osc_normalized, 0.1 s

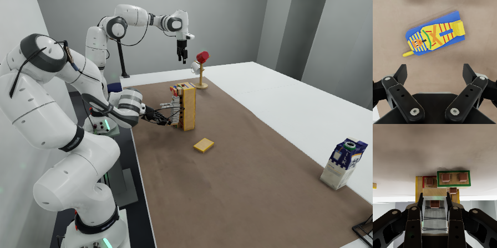R 363 45 62, 82 7 -56, -6 100 2, 31. L 619 572 239, -1 0 -100, 7 -100 0, 87. Camera 146 -903 647, 28 80 -53, 95 -33 0

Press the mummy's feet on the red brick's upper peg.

[0.017, 0.001, -0.004, 0.000, 0.000, 0.000, 1.00, 0.000, 0.000, 0.000, 0.000, 0.000, 0.000, -0.98]
